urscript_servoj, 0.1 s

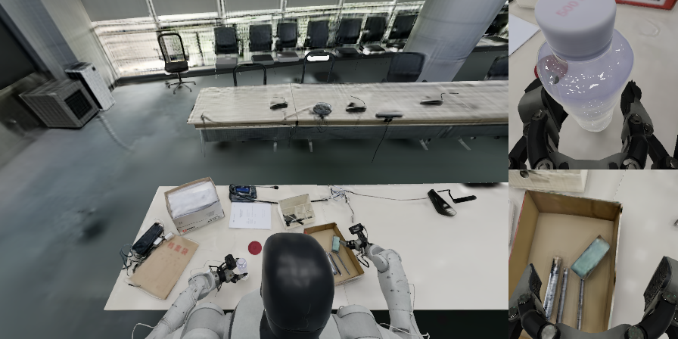R joints -99 -38 113 -99 -32 -28 45, 450 -444 176, 73 32 -60, 38 -92 -2, 120. L joints 114 -38 -83 -116 64 -34 4, 295 159 147, 45 -82 -34, -88 -48 0, 64. Camera -53 70 1305, 68 2 -73, 1 -100 -2
servoj([-1.7260, -0.6571, 1.9660, -1.7200, -0.5604, -0.4956, 0.7779]) # right
rq_move(0) # right
servoj([1.9921, -0.6628, -1.4529, -2.0301, 1.1205, -0.5887, 0.0730]) # left
rq_move(118) # left

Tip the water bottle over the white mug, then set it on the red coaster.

servoj([1.9918, -0.6639, -1.4525, -2.0301, 1.1207, -0.5874, 0.0727]) # left
rq_move(206) # left
